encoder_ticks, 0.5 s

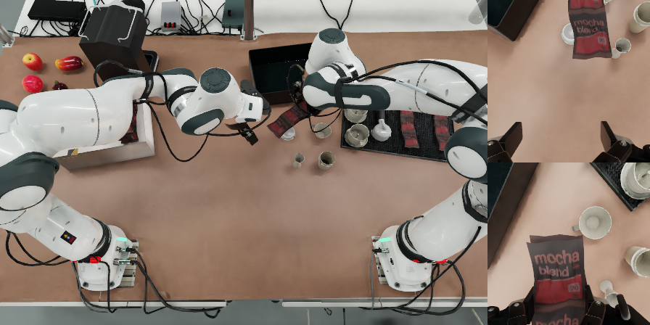R joints 33 6 3 -123 3 131 86, 449 -189 195, -1 5 -100, -78 -62 -2, 57. L joints -32 2 -26 -125 6 140 -8, 331 29 250, 16 -18 -97, -80 -60 -2, 89. Camera -191 18 1187, 40 1 -92, 0 -100 -1
2421,2118,2080,654,2083,3536,3023,57,1683,2070,1757,624,2111,3645,1954,89

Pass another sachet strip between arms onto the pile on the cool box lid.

2465,2150,2101,715,2040,3494,3149,17,1661,2203,1760,727,2173,3638,1921,89
